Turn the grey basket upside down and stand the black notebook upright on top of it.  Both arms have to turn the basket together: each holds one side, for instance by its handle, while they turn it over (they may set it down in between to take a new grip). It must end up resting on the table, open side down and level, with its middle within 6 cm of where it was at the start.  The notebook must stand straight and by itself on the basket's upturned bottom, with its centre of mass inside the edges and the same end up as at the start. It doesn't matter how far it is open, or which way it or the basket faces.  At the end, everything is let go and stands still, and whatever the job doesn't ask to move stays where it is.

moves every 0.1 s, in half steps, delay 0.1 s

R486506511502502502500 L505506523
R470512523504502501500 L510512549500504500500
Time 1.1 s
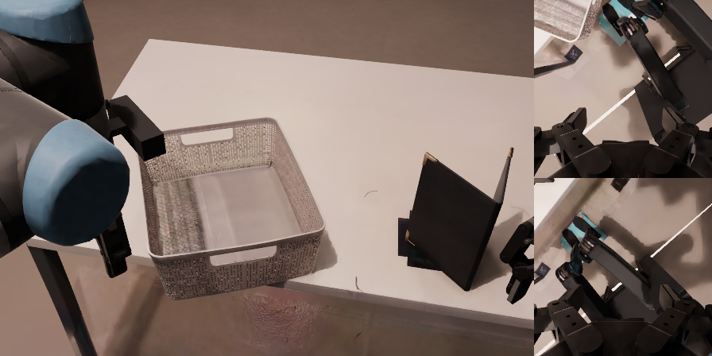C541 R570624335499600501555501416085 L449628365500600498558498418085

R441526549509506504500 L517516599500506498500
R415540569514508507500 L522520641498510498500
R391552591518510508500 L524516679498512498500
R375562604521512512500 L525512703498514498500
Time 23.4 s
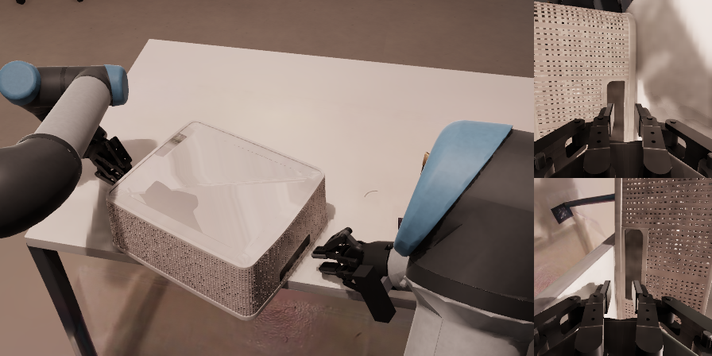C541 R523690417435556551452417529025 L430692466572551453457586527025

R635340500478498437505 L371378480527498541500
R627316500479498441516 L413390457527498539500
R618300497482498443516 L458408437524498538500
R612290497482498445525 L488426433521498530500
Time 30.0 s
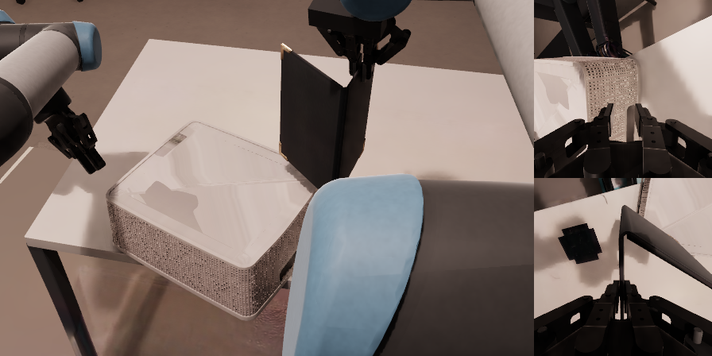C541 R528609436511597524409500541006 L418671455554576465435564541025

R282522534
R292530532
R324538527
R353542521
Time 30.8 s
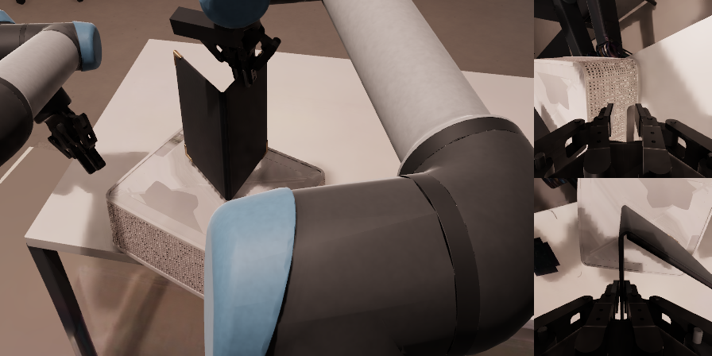C541 R488616443511597524409500541006 L418671455554576465435564541025

R482518502
R490512500
R494506499
R496504499
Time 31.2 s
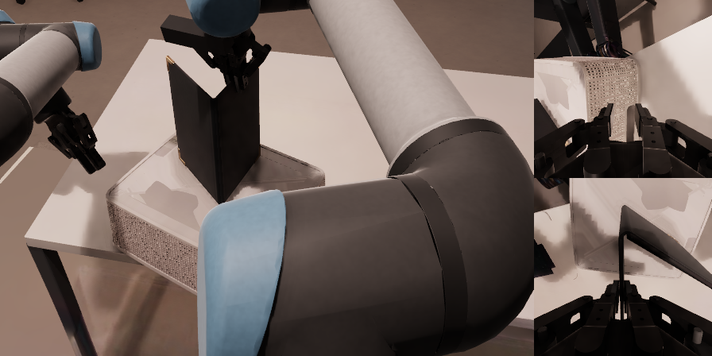C541 R485619443511597524409500541006 L418671455554576465435564541025

R498502498
R498502498
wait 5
R500500500500500500536
R500498500500500500536
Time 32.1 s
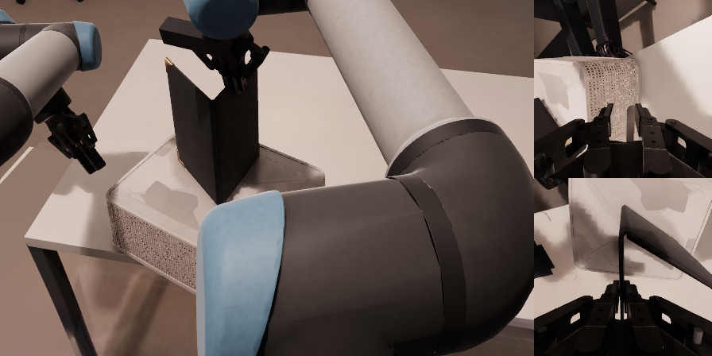C541 R485619443511597524409500541006 L418671455554576465435564541025

R500500500500500500536
R500500500500500500536
R499482494500500500539
R497462488500500500524
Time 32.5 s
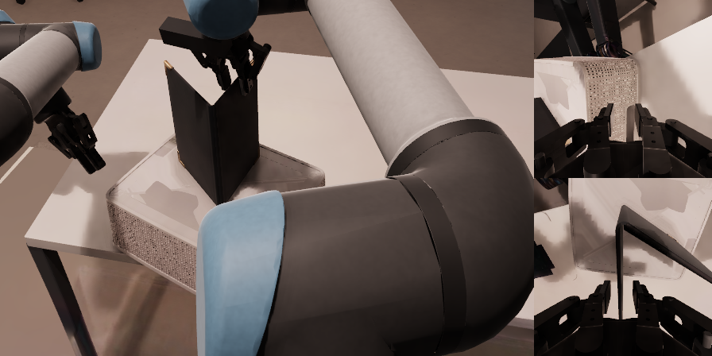C541 R485619443511597524409500541034 L418671455554576465435564541025

R500430463500500500511
R502402442500500502509
R511398416500500502505
R519404398
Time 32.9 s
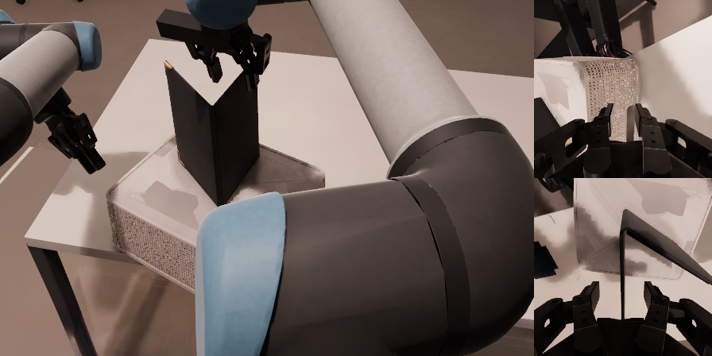C541 R485614440511597523409501541051 L418671455554576465435564541025

R522426401
R522448411
R517464435
R512474459
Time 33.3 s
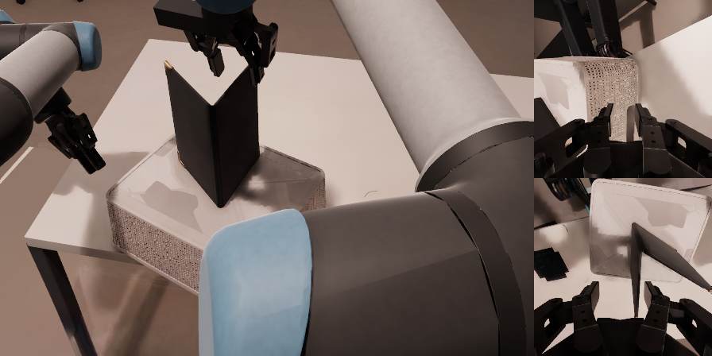C541 R487606429511597523409500541051 L418671455554576465435564541025

R509480476
R507482486
R504484491
R505484493
